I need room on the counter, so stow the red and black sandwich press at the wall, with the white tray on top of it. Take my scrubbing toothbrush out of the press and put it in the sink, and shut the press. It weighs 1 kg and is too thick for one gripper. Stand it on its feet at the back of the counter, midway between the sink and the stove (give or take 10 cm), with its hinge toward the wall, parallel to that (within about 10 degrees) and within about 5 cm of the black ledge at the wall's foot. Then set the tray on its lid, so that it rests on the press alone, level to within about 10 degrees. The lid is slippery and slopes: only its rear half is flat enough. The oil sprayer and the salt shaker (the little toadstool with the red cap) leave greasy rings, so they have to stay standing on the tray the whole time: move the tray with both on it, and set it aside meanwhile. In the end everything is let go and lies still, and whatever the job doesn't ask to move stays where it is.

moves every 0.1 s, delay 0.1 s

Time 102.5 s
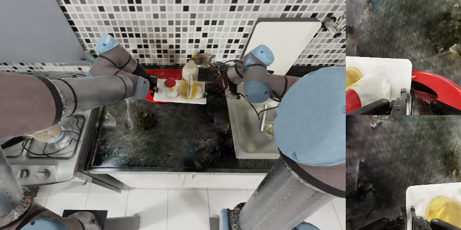C561 R533677368451587508413450506008 L475677377550587500414549509007

R484500521501498500493 L485500518501498499493
R487500516 L489499514
R487500516 L489499514
R487500516 L489499514
R486500518501499500493 L488499516
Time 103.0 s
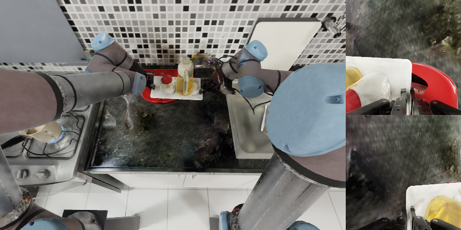C561 R529677374451587508413450504008 L471677381550587502414550508007

R485501519 L487499517501499500493
R485501520501498500493 L486499517
R485501520 L486499517
R484500520 L486499517501499500493
R487500516 L489499514
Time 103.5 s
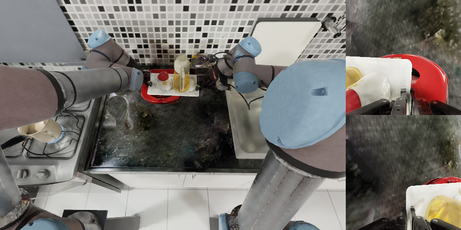C561 R525677379451587508413450502008 L467677386550587503413550507007

R487500516501498500493 L489499514
R487500516 L488500514501498500493
R486501517 L487500516
R485501519 L486500517
R484501519500498500493 L486500518
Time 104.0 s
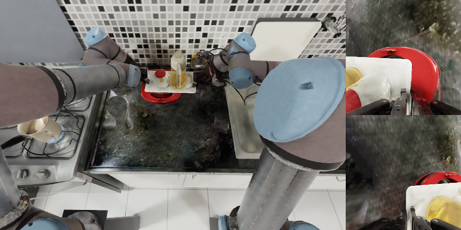C561 R521677384451587508413450501008 L463677390550587504413550506007

R484501520 L485499518501499500493
R484500519 L486499517
R488500515 L489499513
R488501514501499500493 L490499512500499499493
R489501513 L491500512
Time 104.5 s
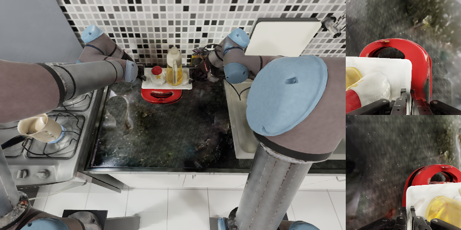C561 R517677390451587508413450499008 L459677395550587505413549506007

R489501513 L491500512500499499493
R490501513501499500493 L491500512
R490500513 L492500511
R491500512 L492499510501499500493
R491500510 L493499509
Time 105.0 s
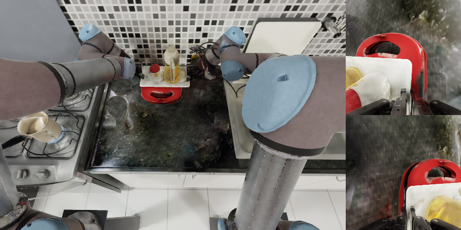C561 R514678393450586508413450498008 L456678398550586506413550505007

R492501509500499500493 L494499508
R493501507 L495500506
R494502506 L495501506
R494502506 L496501506
R494503505 L496502506
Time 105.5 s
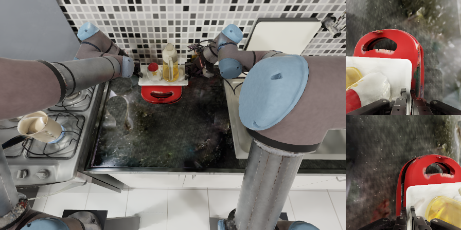C561 R512678396450586508413450498008 L454678400550586507413550504007

R495503505 L496502506
R495503504 L497502505
R495503504 L497502505
R495503504 L497501504
R496503504 L498501504
